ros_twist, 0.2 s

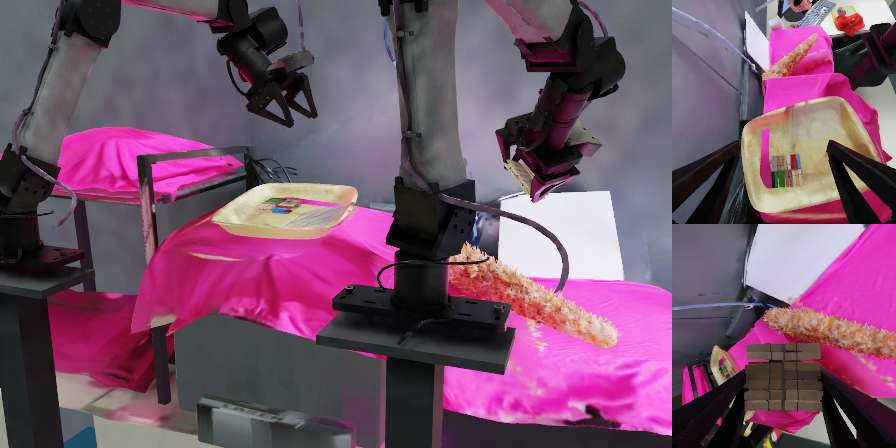R 311 -389 432, 54 31 -78, -48 -65 -59, 65. L 385 19 513, 3 -70 -72, -99 6 -10, 88. Camera -684 -475 591, 90 36 -23, 37 -93 0

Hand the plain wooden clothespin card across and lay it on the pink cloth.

right_twist: {linear: {x: -0.010, y: -0.077, z: -0.038}, angular: {x: -0.27, y: 0.11, z: -0.08}}
right_gripper: {position: 0.058}
left_twist: {linear: {x: 0.006, y: 0.024, z: -0.020}, angular: {x: 0.25, y: -0.01, z: -0.02}}
left_gripper: {position: 0.089}
